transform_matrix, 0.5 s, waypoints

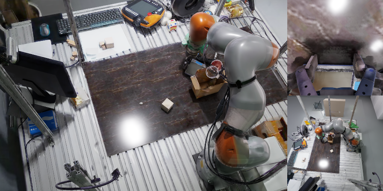R 643 -111 9, 0 0 -100, 70 -72 0, 65. Camera -88 536 1349, 40 -20 -89, -32 -94 7
matrix: 0.716 0.698 -0.003 0.643 0.698 -0.716 0.000 -0.111 -0.002 -0.002 -1.000 0.009; gripper: 0.065

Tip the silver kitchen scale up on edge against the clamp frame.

matrix: 0.716 0.699 -0.001 0.647 0.699 -0.716 0.002 -0.107 0.001 -0.002 -1.000 0.033; gripper: 0.064
